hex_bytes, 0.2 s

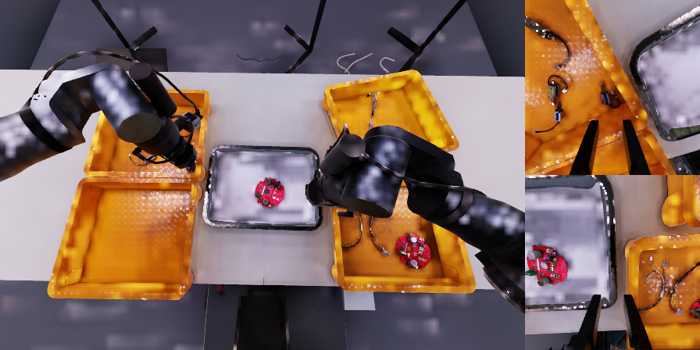R 166 514 90, 0 100 0, 100 0 -9, 28. L -227 514 204, 0 100 0, 85 0 -52, 28. Camera 602, 0 96 29, 100 0 0

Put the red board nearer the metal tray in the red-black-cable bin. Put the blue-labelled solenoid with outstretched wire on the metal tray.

8E05588567F57F37AD60172859E8807F9807957615
